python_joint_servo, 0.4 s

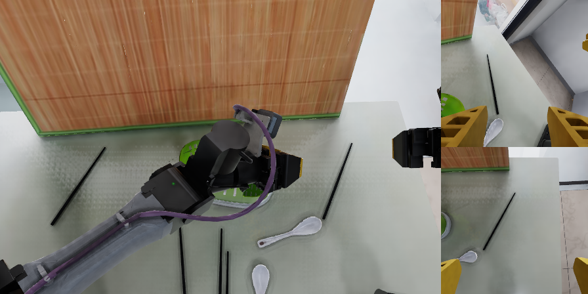R joints -13 77 99 -83 -5 -11, 275 -358 315, 49 -2 -87, -1 -100 1, 93. L joints -51 96 79 -9 17 -34, 284 -112 273, 33 -85 -41, -60 -52 61, 48. Camera 32 22 849, 44 -2 -90, -5 -100 -1
right.servo_j([-0.226, 1.340, 1.724, -1.452, -0.090, -0.190])
right.gripper.move(0.093)
left.servo_j([-0.886, 1.667, 1.382, -0.157, 0.290, -0.599])
left.gripper.move(0.048)

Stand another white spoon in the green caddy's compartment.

left.servo_j([-1.068, 1.695, 1.523, -0.500, 0.060, -0.742])
